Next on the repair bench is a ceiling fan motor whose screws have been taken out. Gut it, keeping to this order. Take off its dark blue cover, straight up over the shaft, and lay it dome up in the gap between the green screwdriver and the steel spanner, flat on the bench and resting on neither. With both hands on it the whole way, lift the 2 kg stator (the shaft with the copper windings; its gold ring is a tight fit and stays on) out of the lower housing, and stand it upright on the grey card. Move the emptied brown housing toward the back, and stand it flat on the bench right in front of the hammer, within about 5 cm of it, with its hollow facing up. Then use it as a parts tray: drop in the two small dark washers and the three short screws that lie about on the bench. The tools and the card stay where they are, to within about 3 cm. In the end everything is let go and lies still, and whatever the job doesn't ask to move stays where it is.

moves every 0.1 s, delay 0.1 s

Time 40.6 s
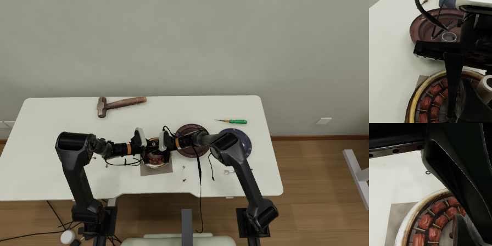C560 R466747351410544494494502600031 L472737352583546531535500406014

R500508497 L500501493499501495490
R500507497 L500500493499501495490
R500506497 L500500493499501495490
R500506497 L500500493499501495490
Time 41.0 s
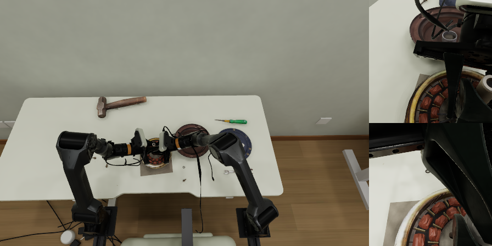C560 R466748351410543494494502600031 L472738352583546531535501406014

R500505497 L501498493499501495490
R501503498 L502497494499501495490
R501503498 L502498494499502496490
R501503499 L502498495499502497490
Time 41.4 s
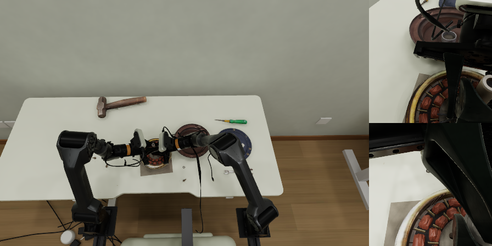C560 R466748351410544493494502600031 L472738352584544532535500406014

R502503499 L502498496
R502503499 L502498496
R502503499 L502498497
R502502500 L502498497
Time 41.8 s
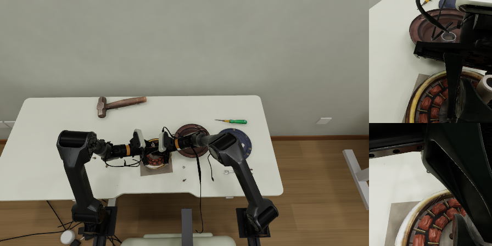C560 R465748351410543493494502600031 L472738352584544531535499406014

R502502500 L503498497
R502502500 L503498498
R502502501 L502498498
R501502501 L502498498
R501502501 L502498499
R501502501 L502498499
R501502501 L502498499
R501501501 L502498499
R501502501 L502498499
L502498499
L502498499
L502498499
L502498499
R501501500 L501499499
R500501500 L501501499
R500501500500500499527 L501500499500500499528
R500501500500500499527 L501500499500500499528
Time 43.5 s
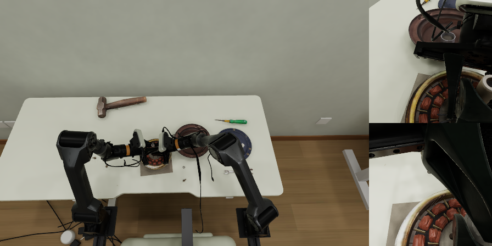C560 R465748350410543493493503600035 L472736352586541531535498406021

R500502500500501499522 L499504499500500501521
R503509503500502496500 L488527500496497511500
R504514503500503495500 L487534500495497513500
R504514502500503495500 L487533499495497513500
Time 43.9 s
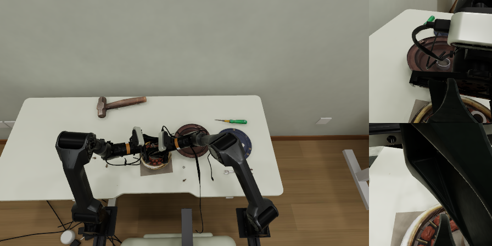C560 R464744350409540492492502600057 L475729352590530530532499405041

R504512501500502496500 L487532499495497513500
R512503500499501497500 L478523496495497513500
R520494500 L470514493495497512500
R535481501499502499500 L463500491498498514500
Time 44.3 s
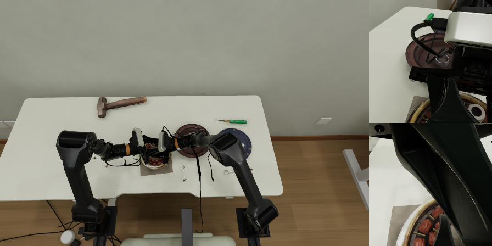C560 R467746349410544493494504600057 L472729350590532530532499405041

R547470504500503499500 L462489491501498516500
R557469503500513495500 L475485497508493524500
R561473499500521491500 L488485503513487530500
R565479495501527487500 L502486511514483533500
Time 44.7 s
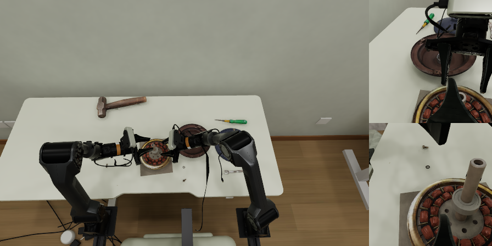C560 R485737349414551506510504599057 L469718347583541537533517407041

R567482496502530486500 L508485518513480532500
R571482496504531485500 L514496522505479530500
R575481498505532485500 L517505524498478528500
R577481497504532485500 L521517524489477526507
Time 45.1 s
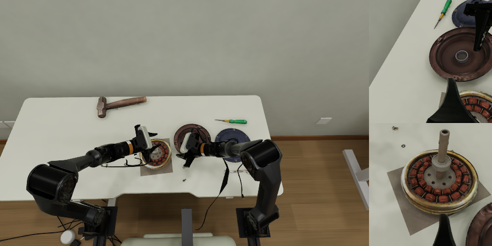C560 R508730345432564535543496590057 L481713352566555552538536415043

R578481496504532486500 L524526522483476526507
R579482494502533489500 L525534520476475525508
R580482493501533490500 L525537517472473525505
R579482492499534493500 L525536512468474522506
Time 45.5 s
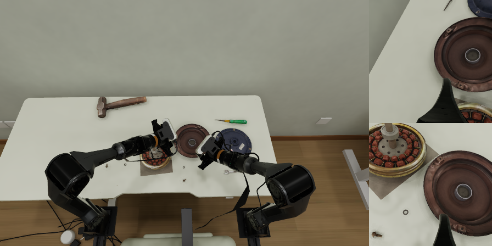C560 R533723343458570558571486569057 L497719360542575552550528418053

R578483491498534496500 L524535506465475519500
R574484490496535500500 L520531502466479515505
R571485490495535502500 L517528497466482512500
R566486490494535505500 L510523492470487510500
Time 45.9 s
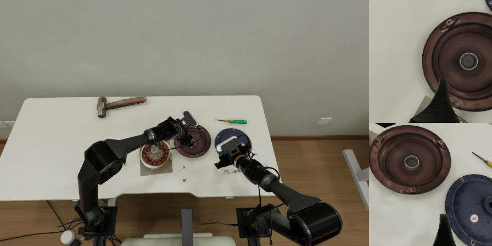C560 R554718340481572566590486541057 L508726366527589537564512424058

R563487490494534507500 L505518489474491508500
R555488490495531507500 L495513487481495508500
R549486493496528508500 L488508487486497508500
R539486497497523507500 L484506487490498508500
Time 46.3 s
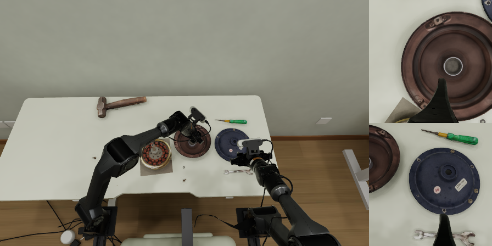C560 R573715336501577564600495505057 L514730365524594524569501428058

R530488498498518506500 L483505488491499508500
R518492500500511503500 L483504488492499508500
R510494501501505501500 L483504488492499507500
R505494503502502500500 L484504489492499507500
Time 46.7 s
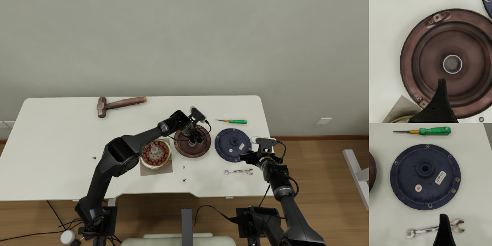C560 R579713334505579561600501490057 L513730365522595522569501428058

R504494503 L487504490494499506500
R504494503 L490502492495499505500
R504494504 L494502494497500503500
R503495503 L496501496
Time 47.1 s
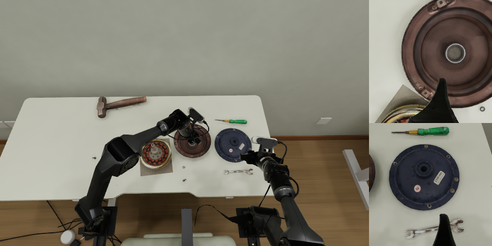C560 R580712334506579562599501490057 L510731363518597518570501428058

R502497502 L498500498
R501499501
hold
hold
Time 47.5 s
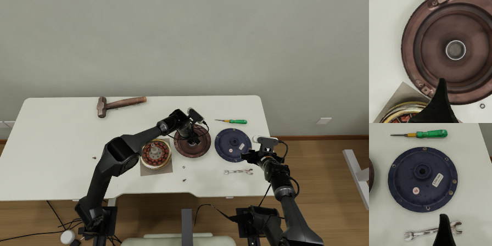C560 R580712335506578562599501489057 L510731363517597518570501428058

L504511503499500501500
L508522506498500502500
L514541511497500503500
L518556513495501504500
L515562510496501503500
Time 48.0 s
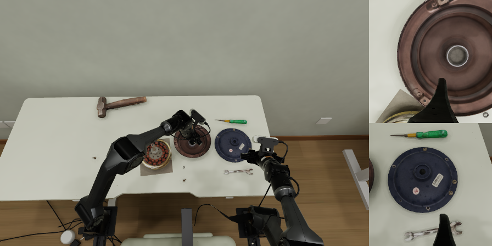C560 R580712335506578562599500489057 L514744366514598514570500428058

L509562506497501502500
L505547504
L506534505
L506516506503500498500
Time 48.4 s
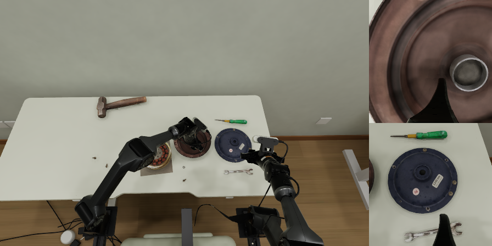C560 R580712335506578562599500489057 L514760365511599510569500428058

L505506506503500498500
L504503505502499498460
L503503504502500499460
L503503504502500499460
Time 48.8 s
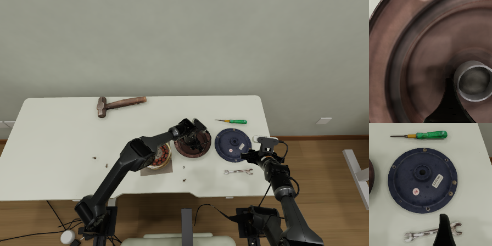C560 R580712335506578562599500489057 L514760366512599511569500428041

L503503503502500499460
L503503503501500499460
L503503503501500499460
L503502503
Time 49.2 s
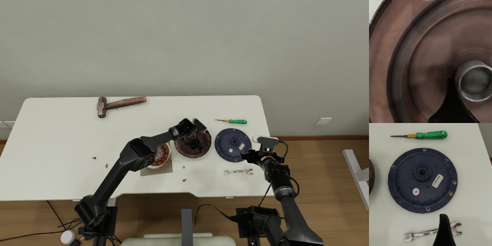C560 R580712335506578562599500489057 L515760366512599511569500428041

L502502502
L502502502
L502502501
L502502501
L502502501
L502502501
L501502501
L501502501
L501502501
L501502501
L501502501
L501501501
hold
L502497501
L502492502
L503487502
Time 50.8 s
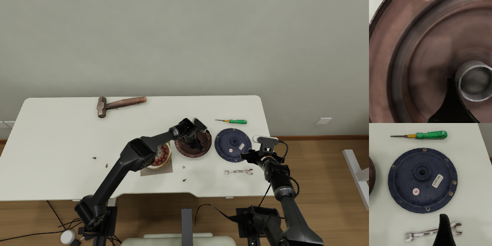C560 R580712335506578562599500489057 L515760367512599512569500428041

L502483502
L501477501
L501471500
L500462499
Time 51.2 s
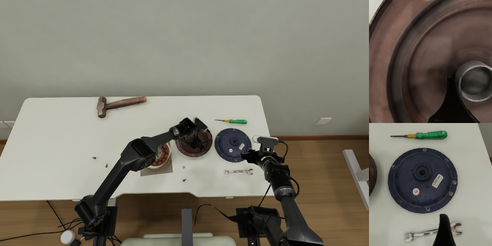C560 R580712335506578562599500489057 L516760367512599512569500428041

L500454499
L500452499
L500451499
L501459499
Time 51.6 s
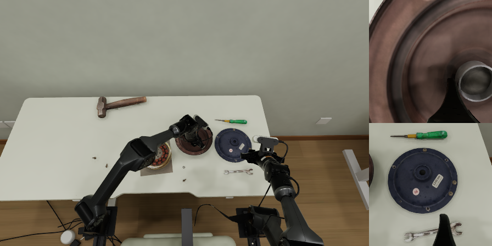C560 R580712335506578562599500489057 L516753368512599511570500428041

L500468498
L500474497
L500475497
L500475497
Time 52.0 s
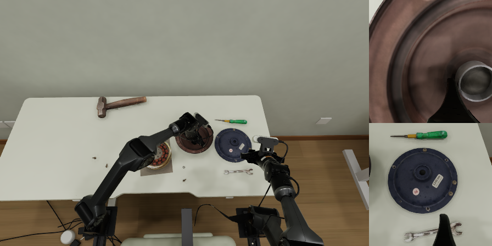C560 R580712335506578562599500489057 L516752368512599511570500428041

L500475497
L501478498
L501486500
L500494500
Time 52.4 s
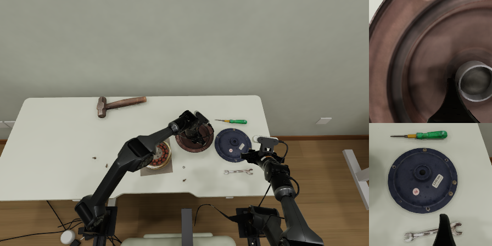C560 R580712335506578562599500489057 L516745368512599512570500428041

hold
L499502499
hold
hold
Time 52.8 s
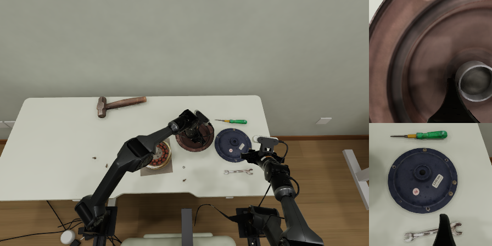C560 R580712335506578562599500489057 L516745368512599512569500428041

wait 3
L490501504500497500490
L480501508500495500490
L464501517500491500490
L453499526502487499490
L439498533502483498490
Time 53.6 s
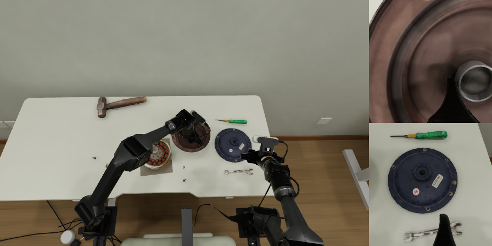C560 R580712335506578562599500489057 L507746369510599511573500432041

L431497535502481498490
L426498531502480498490
L423498527502479499490
L422499520502479499490
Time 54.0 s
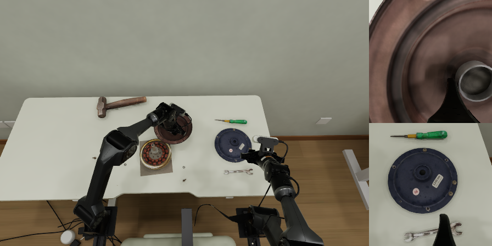C560 R580712335506578562599500489057 L480745380507599513587500452041

L422499514502480499490
L421499508502480499490
L421499504502480499490
L421500499502480499490
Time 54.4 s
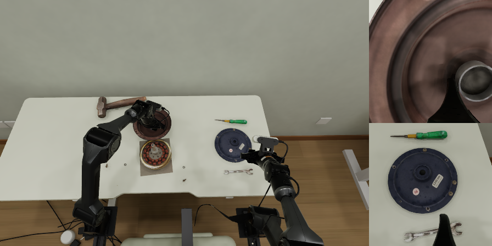C560 R580712335506578562599500489057 L457744381504599514595501468041

L420500495502480499490
L421500493502480499490
L421501491502480499490
L423504491502480499490
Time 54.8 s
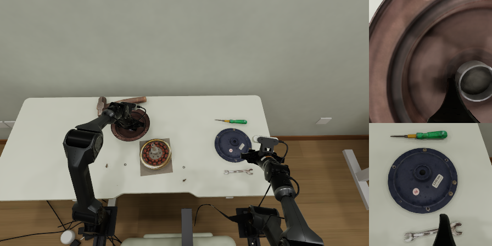C560 R580712335506578562599500489057 L431744379501599516600501491041

L425507491502480500490
L447523494502487500490
L468538497502493500490
L487544500
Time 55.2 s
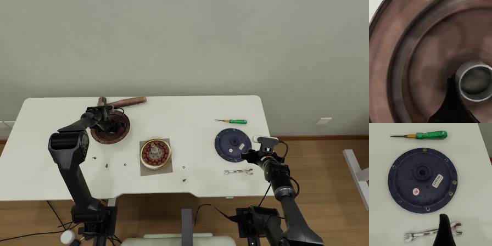C560 R580712335506578562599500489057 L410750377498598517600501508041

L497545500
L499536499
L499527500
L499517500
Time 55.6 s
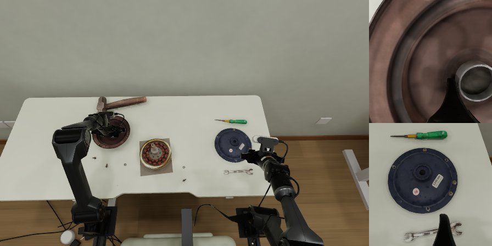C560 R580712335506578562599500489057 L411759376498598517600501507041

L499510500
L499507499
L499507499
L499507499
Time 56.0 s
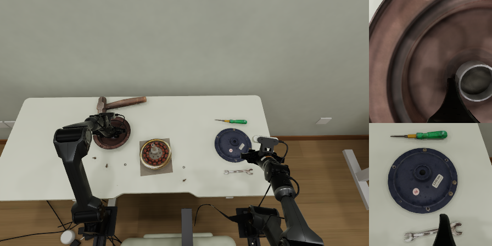C560 R580712335506578562599500489057 L411760377498598518600501507041

L499506499
L499505499
L499505498
L499504499
L499504499
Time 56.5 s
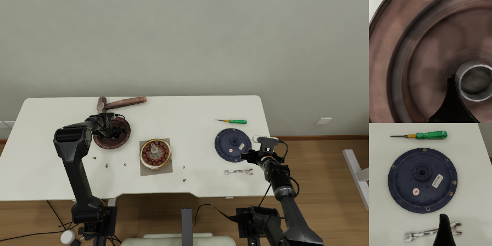C560 R580712335506578562599500489057 L411761377498598518600500507041

L499504499
L499504499
L499503499
L499504499
L499504499
L499503499
L499503499
L499504499
L499504499
L499503499500500500516
L499503499500500500516
L499504499500500500514
L500502496
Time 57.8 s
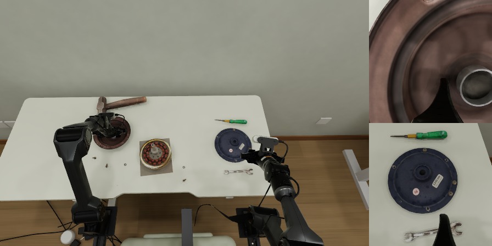C560 R580712335506578562599500489057 L410761378498598521600500508055

L501501495
L501501495
L501501495
L501490495
L501479495
L503461493
L505446493
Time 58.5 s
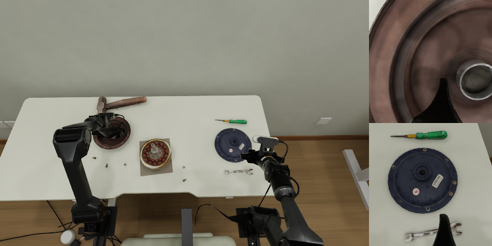C560 R580712335506578562599500489057 L410757376498598518600500508055

L514451478497499499493
L523463463493497498493
L533480447490497498488
L537490438489498498491
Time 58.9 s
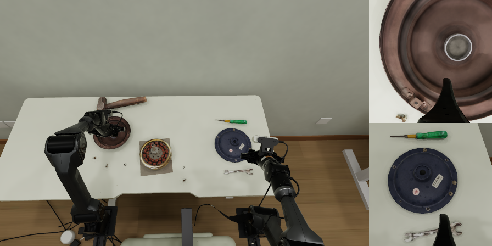C560 R580712335506578562599500489057 L415744366500599512599499511045

L538495435489500499487
L537496436490501500491
L530506449493502501492
L523517461496503501495
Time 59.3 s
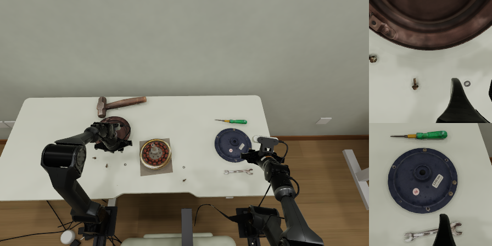C560 R580712335506578562599500489057 L427744343501600499599499511031

L513522480
L507522495502502501500
L504514504503501501500
L503507505503502500500
